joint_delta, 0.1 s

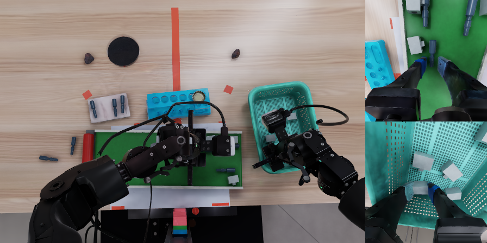R joints 29 53 -70 78 61 -5 -52, 210 -244 20, 1 2 -100, 38 -93 -1, 23. L joints -34 -9 74 69 -27 -31 55, 223 -50 45, -1 -31 -95, -100 4 0, 18. Camera 159 3 856, 16 -2 -99, -3 -100 1

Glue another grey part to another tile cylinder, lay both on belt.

R483558538594506479486490 L502493490525490502525501
